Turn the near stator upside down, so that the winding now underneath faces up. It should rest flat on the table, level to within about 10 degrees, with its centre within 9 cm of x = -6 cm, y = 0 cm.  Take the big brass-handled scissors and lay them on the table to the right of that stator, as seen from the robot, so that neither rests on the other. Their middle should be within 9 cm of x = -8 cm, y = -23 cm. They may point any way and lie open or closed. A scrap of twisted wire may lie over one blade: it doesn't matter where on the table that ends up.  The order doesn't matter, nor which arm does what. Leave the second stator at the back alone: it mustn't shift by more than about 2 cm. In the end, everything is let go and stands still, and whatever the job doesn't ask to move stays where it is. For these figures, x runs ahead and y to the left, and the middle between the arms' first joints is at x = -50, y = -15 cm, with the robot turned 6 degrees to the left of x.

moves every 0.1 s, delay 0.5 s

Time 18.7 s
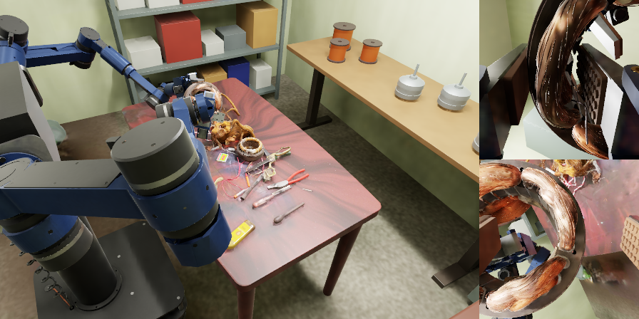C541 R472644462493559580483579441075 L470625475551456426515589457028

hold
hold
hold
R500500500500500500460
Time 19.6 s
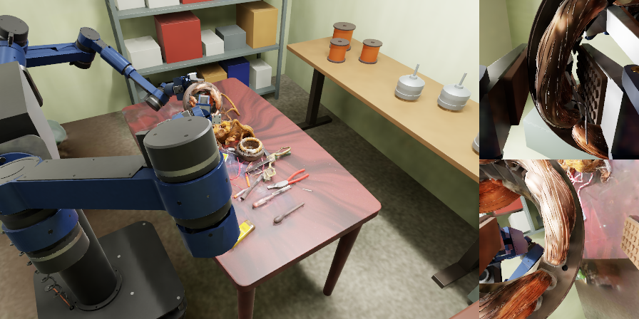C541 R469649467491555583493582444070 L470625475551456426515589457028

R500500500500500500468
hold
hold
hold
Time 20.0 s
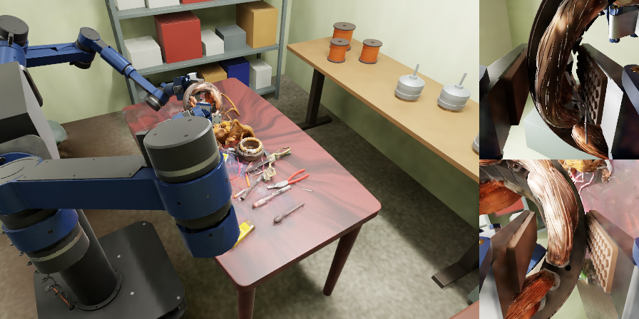C541 R469649467491555583492583444032 L470625475551456426516589457028

hold
L500500500500500500533
L500500500500500500533
L500500500500500500529
L500501500500500500511
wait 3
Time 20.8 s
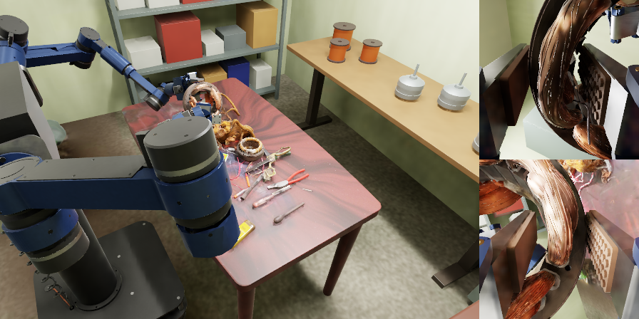C541 R469650467491556582491582443032 L470624475551455426515589457040

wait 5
L491510519
L468534558500499500500
L447552583
L450546566
L477522528
L496505506
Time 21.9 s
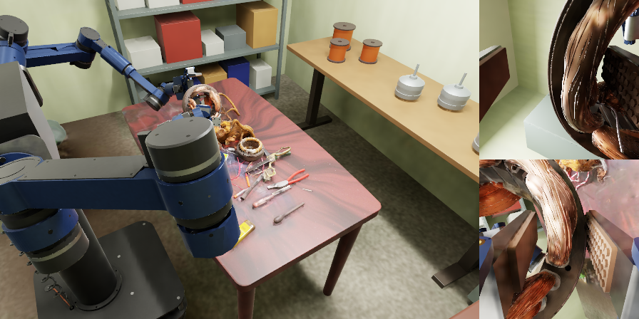C541 R468651466490556582491582443032 L469624476550455426515588456059

hold
hold
hold
R500502501500500499490
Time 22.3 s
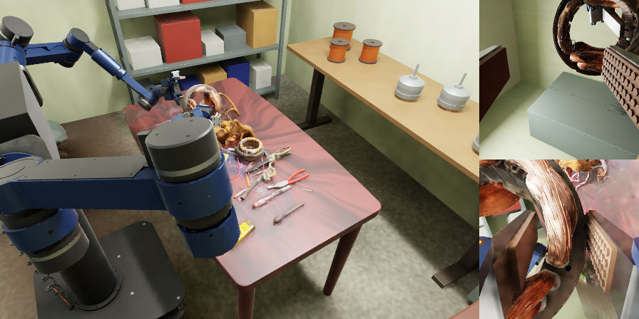C541 R468651466490556582491582443032 L451640502551455427516589456059

R501507503499498496490
R502514505498495493490
R502520508496493490490
R502527510495492487490
R500531512495489485490
R500537513493487483490
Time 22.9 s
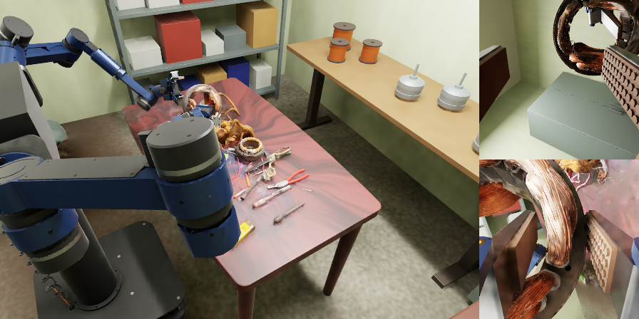C541 R469651467491557582493582443032 L451641503551455427516588456059

R497539514493486483490
R494542514493484482490
R492544513492483481490
R488545513491481481490
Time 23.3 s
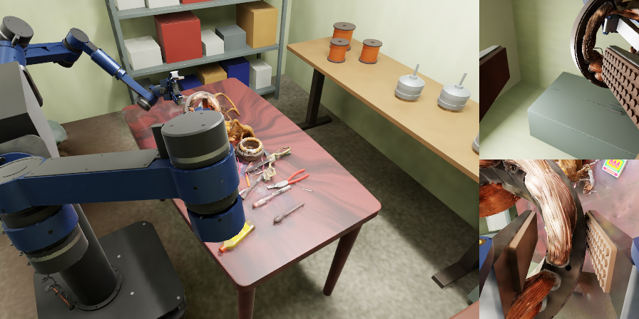C541 R470661470492563577515577439031 L451641503551455427516588456059

R485546512491480482490
R485546510492481483490
R483543508492481484490
R480540507491480485490
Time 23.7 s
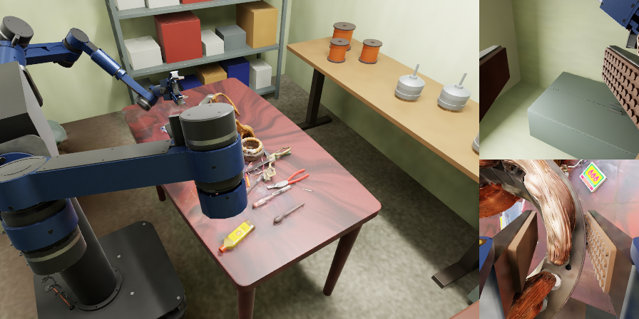C541 R470678476495573568551561439031 L451641503551455427516588456059

R480537506492481487490
R480534503493482488490
R481530502493484489490
R483524501494487492490
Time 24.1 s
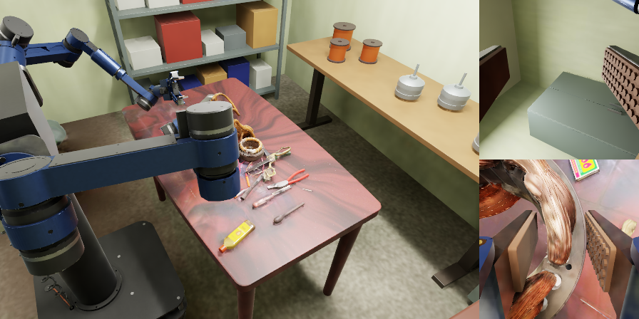C541 R465700481498583556585531457031 L451641503551455427516588456059

R485518501496489494490
R488513500497492495490
R493508500498496498490
R497503500
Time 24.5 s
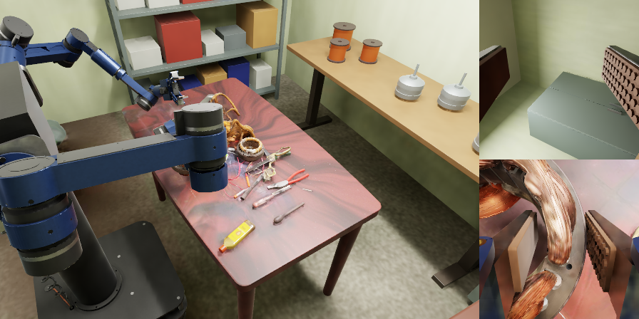C541 R459712482501588547597511478031 L451641503551455427516588456059

hold
hold
hold
hold
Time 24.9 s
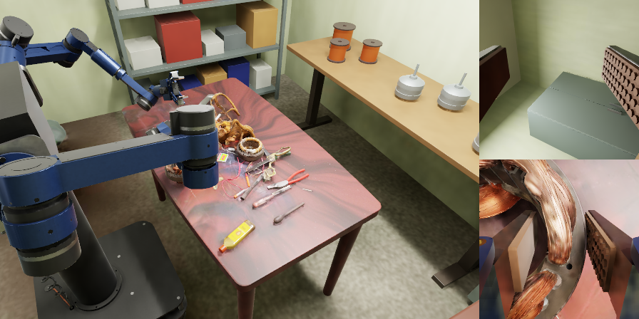C541 R453719482502591542600501493031 L451641503551455427516588456059

R500501500
R500502500
R500503500
R500503500
R500502500
R500502500
R500502500
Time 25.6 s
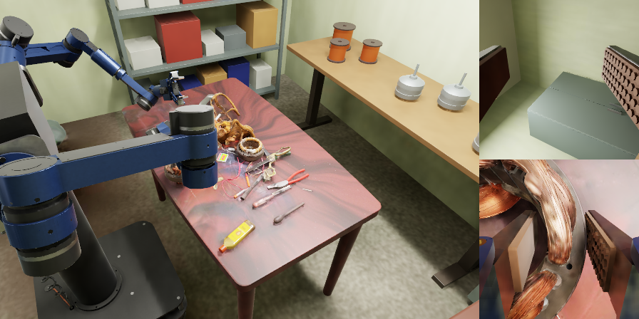C541 R453720482502591541600501493031 L451641503551455427516588456060

R500503500
R500502500
R500502499
R500502500
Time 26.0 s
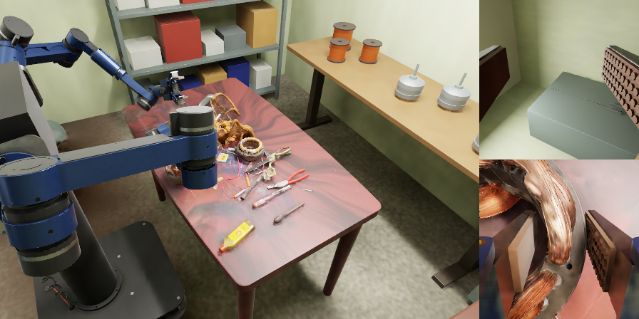C541 R453721482502591541600501493031 L451641503551455427516588456060

R500502500
R500502500
R500503499
R500503499
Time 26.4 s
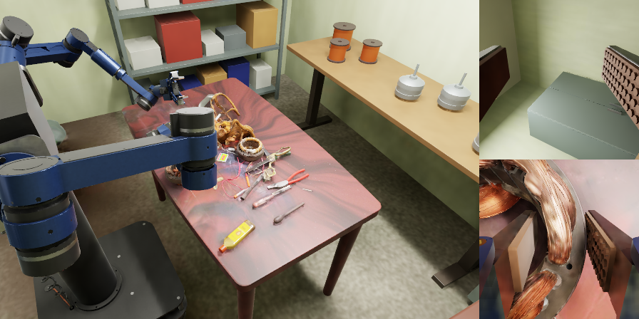C541 R453722482502591541600501493031 L451641503551455427516588456060

R500500500
R500500500
hold
hold
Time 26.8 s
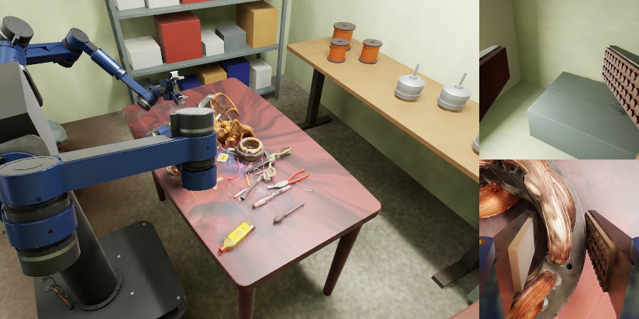C541 R453722483502591542600501493031 L451641503551455427516588456060

R500500500500500500521
R500501500500500500521
R500501500500500500519
R500500499500500500507
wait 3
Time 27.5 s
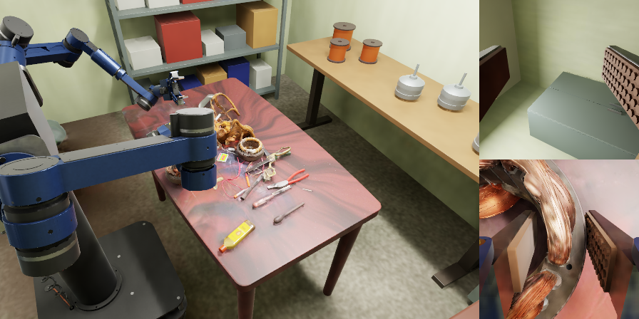C541 R453722483502591542600501493038 L451641503551455427516588456060

R500489494
R500478489
R501465484
R500455480
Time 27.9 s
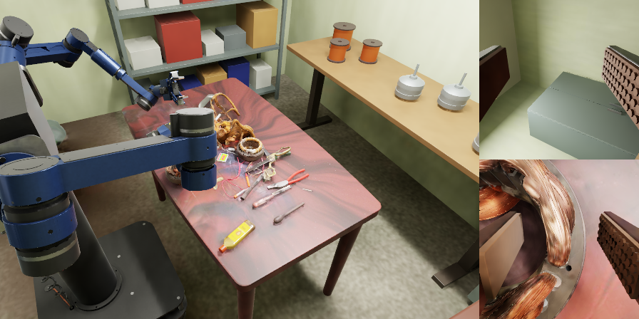C541 R453722483502591542600501493050 L451641503551455427516588456060

R500450489500499500483
R503447498500500499483
R501469502501500499488
R501491502
R500500500
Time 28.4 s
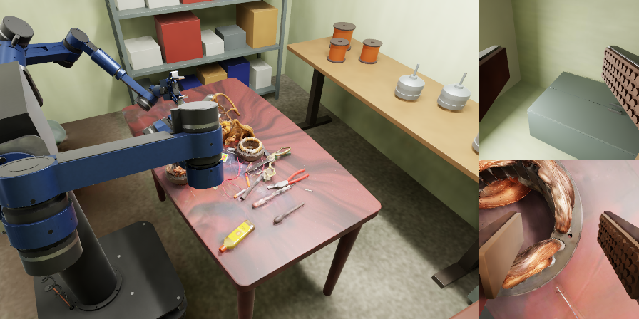C541 R452711477502591542600502493050 L451641503551455427516588456060

hold
hold
R503501500500501500500
R510503503501505500500
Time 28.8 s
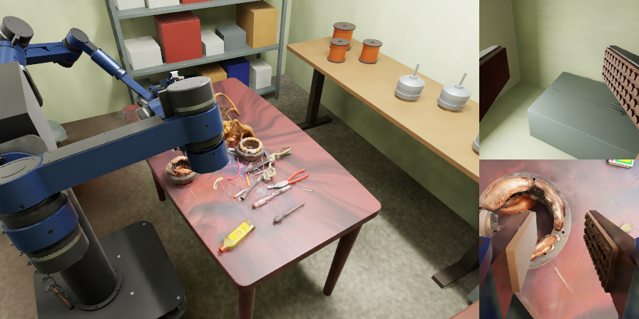C541 R453695477502591542600501493033 L451641503551455427516588456060

R518505506502510501500
R526508508503514501500
R534511509504518501500
R539513509505520502500
R541514507506521502500
R544516505506522502500
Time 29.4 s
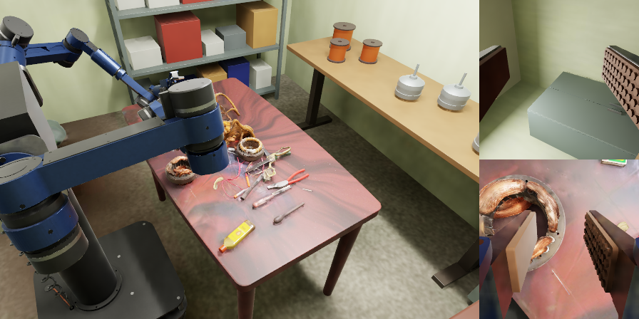C541 R457696478505590543599502485033 L451641503551455427516588456060

R545517503507522502500
R543516500507522501500
R540515498507520501500
R535515497507517501500
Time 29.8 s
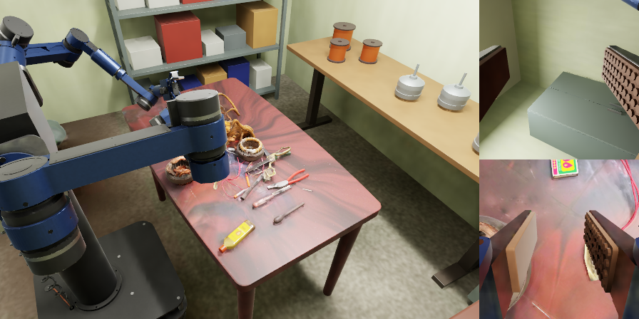C541 R472700481515587547591506460033 L451641503551455427516588456060

R531514495506515501500
R525512495505512501500
R519509496504509501500
R510506497502505500500
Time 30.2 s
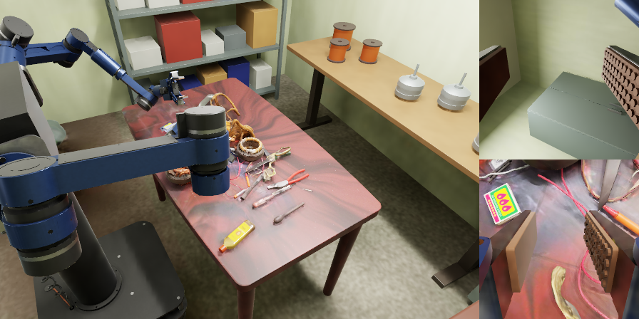C541 R491706482530582549572514432033 L451641503551455427516588456060

R504502498
hold
hold
hold
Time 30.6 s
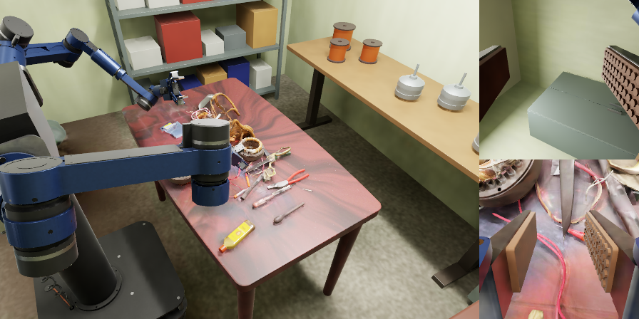C541 R503711481539578548556522420033 L451641503551455427516588456060

hold
R500501501
R501501502
R501501502
hold
R501501501501500500500
R501501502
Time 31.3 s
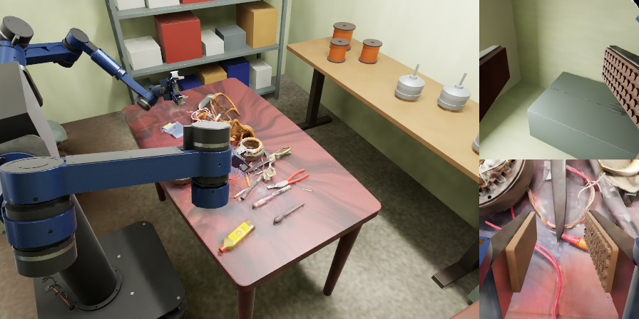C541 R505712480540578548554523419033 L451641503551455427516588456060

R501501501
R501501501
R502501502
R501501502
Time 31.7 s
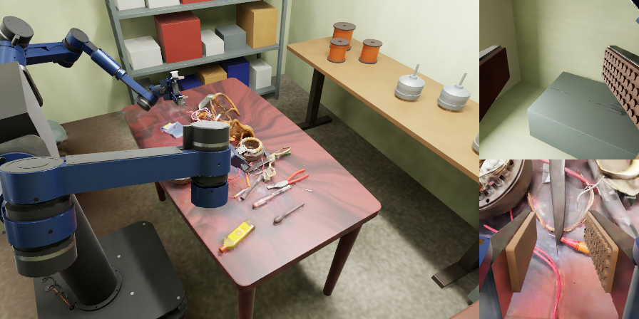C541 R505713481540578548553523419033 L451641503551455427516588456060

R501501502501500500500
R501501502
R501502501
R501501502
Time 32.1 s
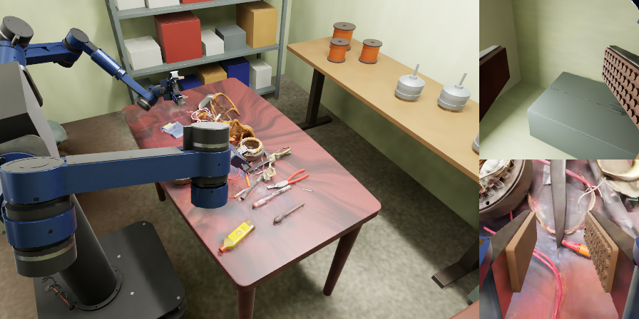C541 R506713481541577549553523419033 L451641503551455427516588456060

hold
R501500501501500501496
R502501501
R502501501
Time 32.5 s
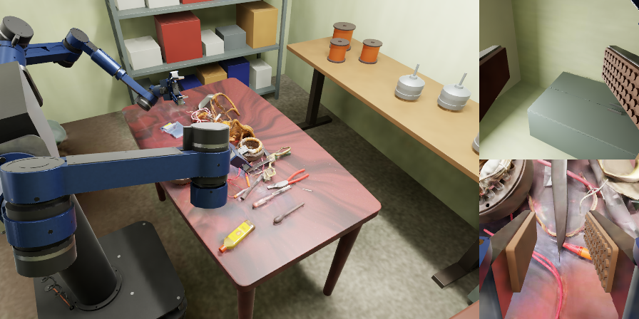C541 R507714482540577549553524419033 L451641503551455427516588456060

R501501502
R501501502
R501501502501500500500
R501501501
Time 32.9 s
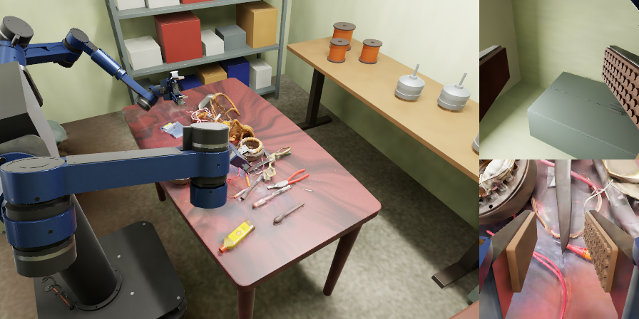C541 R507714483540577550553525419031 L451641503551455427516588456060

R501501501
R502501502
R501502502
R501501502
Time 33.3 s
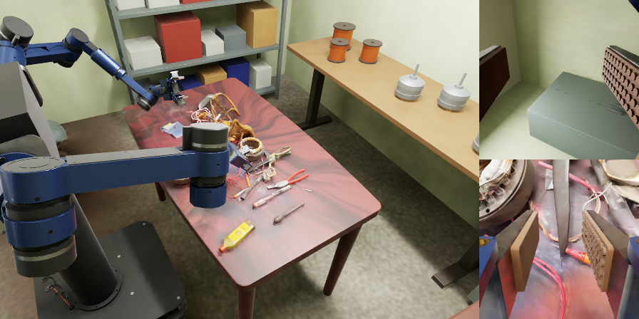C541 R508714484540577550553526419029 L451641503551455427516588456060

hold
R501501501501500500500
hold
R501501501
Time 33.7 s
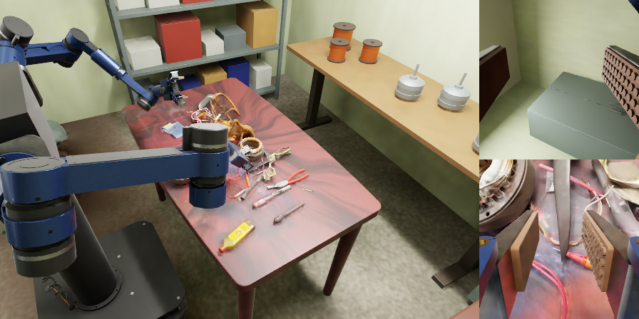C541 R508715484540576551553526419029 L451641503551455427516588456060

R501501502
R501501501
R501502501
R501501502501500500500
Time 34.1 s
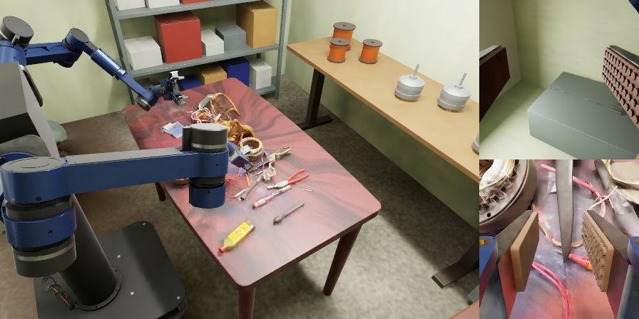C541 R508715485540576551553527420029 L451641503551455427516588456060

R501501502
R502502501
R502501501
R501501502
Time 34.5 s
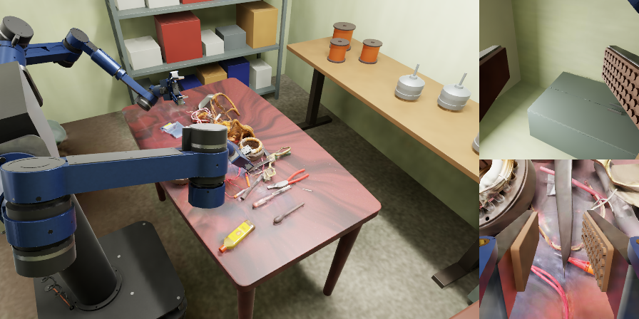C541 R509715485540576551553527419029 L451641503551455427516588456060

R501501502
R501501501501500500500
R501502501
R500503501
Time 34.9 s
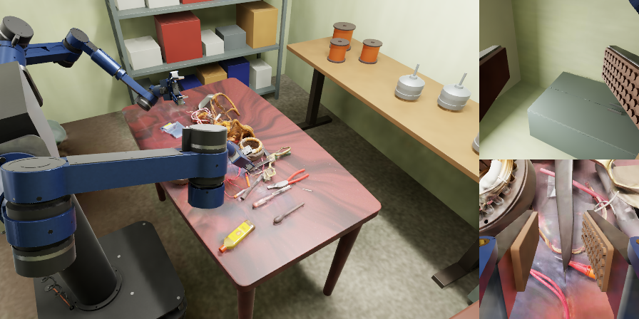C541 R510716486540575552553528420029 L451641503551455427516588456060

R502501501
R501501501
R501502501
R501502502
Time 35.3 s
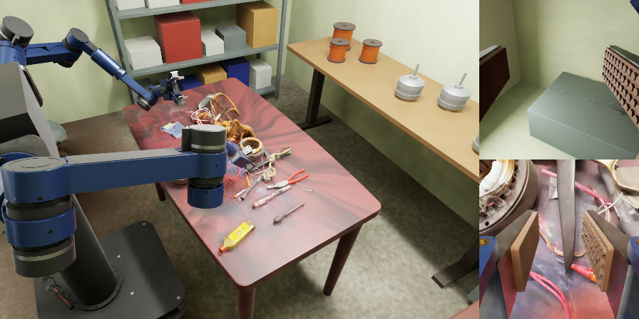C541 R510716487540575553553528420029 L451641503551455427516588456060

R501502501
R501501501
hold
R501501501
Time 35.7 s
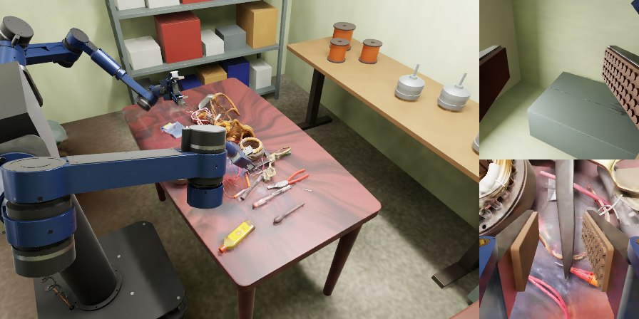C541 R511717487540575553553528420029 L451641503551455427516588456060

R501502501
R501502501
R501502501
R501502501
